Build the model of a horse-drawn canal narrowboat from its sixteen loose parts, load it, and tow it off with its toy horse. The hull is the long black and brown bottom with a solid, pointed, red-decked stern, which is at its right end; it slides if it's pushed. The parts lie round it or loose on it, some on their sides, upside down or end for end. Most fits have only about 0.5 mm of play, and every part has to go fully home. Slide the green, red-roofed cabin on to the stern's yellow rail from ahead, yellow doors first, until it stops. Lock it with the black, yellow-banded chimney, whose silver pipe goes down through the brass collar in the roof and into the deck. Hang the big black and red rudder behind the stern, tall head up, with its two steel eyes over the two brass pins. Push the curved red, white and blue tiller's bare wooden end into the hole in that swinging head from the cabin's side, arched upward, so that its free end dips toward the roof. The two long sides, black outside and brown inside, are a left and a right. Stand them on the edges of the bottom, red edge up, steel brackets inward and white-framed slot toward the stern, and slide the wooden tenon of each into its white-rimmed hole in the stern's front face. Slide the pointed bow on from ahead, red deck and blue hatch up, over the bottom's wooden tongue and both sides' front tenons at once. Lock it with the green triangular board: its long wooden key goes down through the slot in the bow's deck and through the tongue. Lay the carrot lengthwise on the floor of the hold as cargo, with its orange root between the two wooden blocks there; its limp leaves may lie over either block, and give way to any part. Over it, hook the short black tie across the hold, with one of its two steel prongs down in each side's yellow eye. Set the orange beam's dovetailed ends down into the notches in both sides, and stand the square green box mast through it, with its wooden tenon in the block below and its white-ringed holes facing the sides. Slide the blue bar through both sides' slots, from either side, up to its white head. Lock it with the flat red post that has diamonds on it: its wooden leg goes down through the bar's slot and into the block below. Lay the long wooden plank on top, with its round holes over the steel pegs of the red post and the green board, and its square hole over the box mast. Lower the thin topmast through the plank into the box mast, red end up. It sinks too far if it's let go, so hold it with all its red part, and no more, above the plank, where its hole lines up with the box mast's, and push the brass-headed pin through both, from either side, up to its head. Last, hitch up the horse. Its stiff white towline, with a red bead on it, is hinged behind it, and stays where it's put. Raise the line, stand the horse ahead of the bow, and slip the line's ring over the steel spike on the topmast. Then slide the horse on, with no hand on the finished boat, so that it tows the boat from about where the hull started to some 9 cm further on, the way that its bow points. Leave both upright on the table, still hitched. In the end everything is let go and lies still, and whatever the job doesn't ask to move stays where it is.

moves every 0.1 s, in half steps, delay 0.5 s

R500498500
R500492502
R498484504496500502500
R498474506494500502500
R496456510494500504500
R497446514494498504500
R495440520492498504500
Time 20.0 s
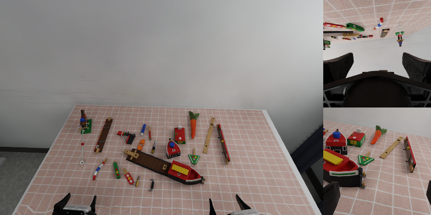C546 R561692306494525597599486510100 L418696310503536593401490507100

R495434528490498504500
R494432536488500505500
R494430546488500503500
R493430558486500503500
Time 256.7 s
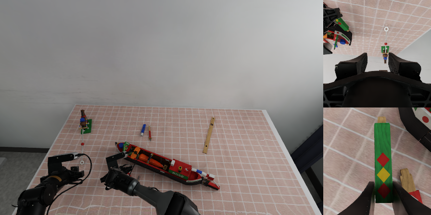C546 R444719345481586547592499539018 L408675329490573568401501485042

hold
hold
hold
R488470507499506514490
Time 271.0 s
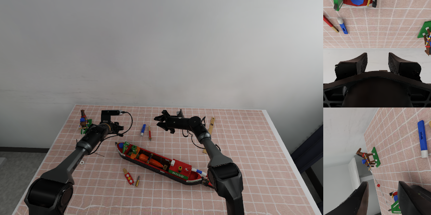C546 R495684401420541544537591482032 L438686395500571570400498502042

R496502496508492500500 L590566532504510496500
R492482496 L567560529504508496500
R492472496 L549554528504506496500
R492472496 L527532519
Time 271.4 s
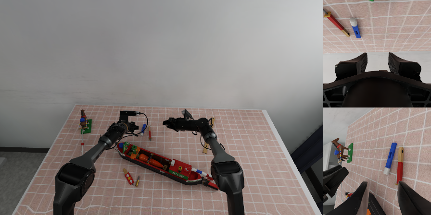C546 R506698404422547541557580517032 L455700408506570571400499509042

R492472496 L515512511
R494474496 L510496506
R494478498 L508490504
R496482498 L506492502
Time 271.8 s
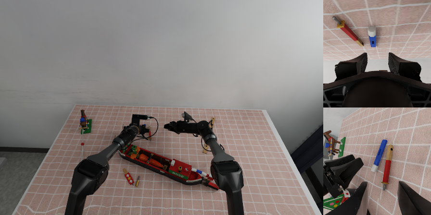C546 R507703404422548540559577523032 L468713413510570571401499515042

R496488500 L506494502
R498494500 L506496502
L504496500
hold
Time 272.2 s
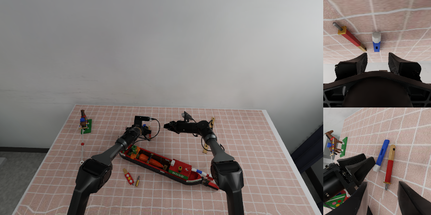C546 R507702404421547540558578523032 L470717414511570571401500516042

hold
L501520514
L503542526502498498500
L503550528
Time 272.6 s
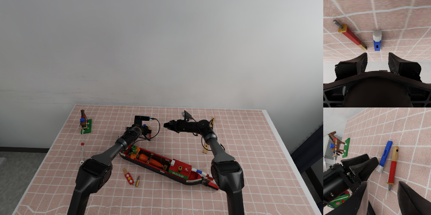C546 R507700404421546540558578523032 L471716415512569571401501516042

L503554522
L501538514
L499524512
L496510508
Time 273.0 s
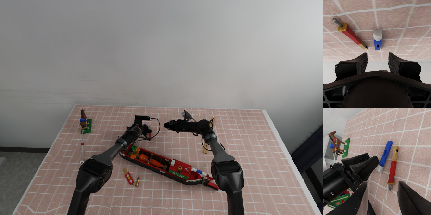C546 R507700404421546540558578523032 L471717416512568572401501516042

L496504506
L496504504
L496504502
L494506502
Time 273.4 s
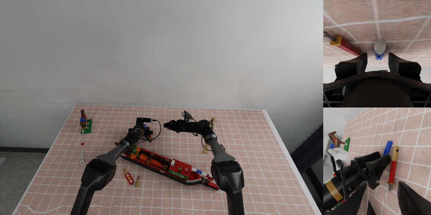C546 R507700404421546540558578523032 L472725419512569572401501515042

L494508500
L496506500
L498504500
L498502500498500500460
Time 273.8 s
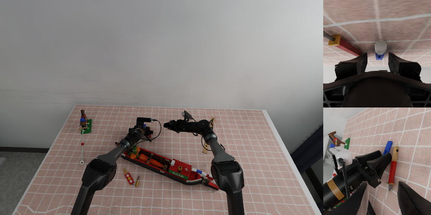C546 R507700404421546540558578523032 L472725420512568572401502515042

L500500500498500500460
L500500500498500500473
L498502498498498500485
L498502498498498500485
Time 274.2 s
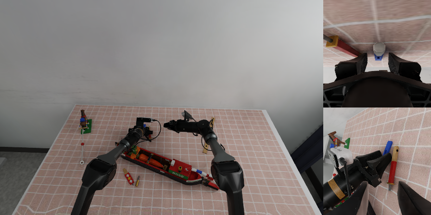C546 R507700404421546540558578523032 L472726420512568572401502515042

L498500498498498500485
L500482498
L500464498
L500446498
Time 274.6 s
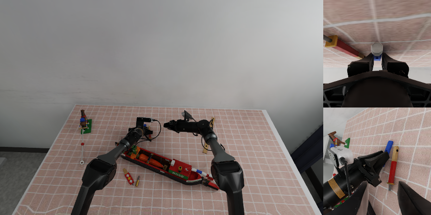C546 R507700404421546540558578523032 L472726420512568572401501516015

L502430500
L504436502506502500490
L504452504506502498490
L504472502
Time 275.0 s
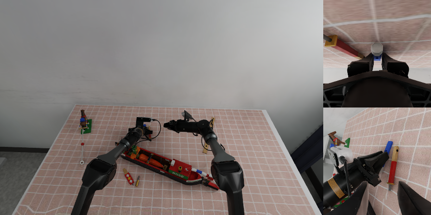C546 R507700404421546540558578523032 L472726420511569571401501514015

L502482502
L502482502
L502482502
L500484502
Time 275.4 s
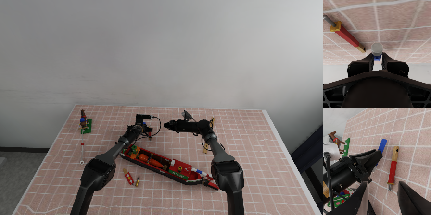C546 R507700404421546540558578523032 L471719420511570570401501514015

L500488502
L500492500
hold
hold
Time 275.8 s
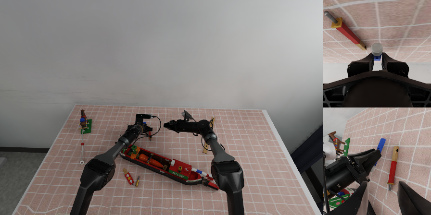C546 R507700404421546540558578523032 L472718420511570571401501514015

hold
hold
hold
hold
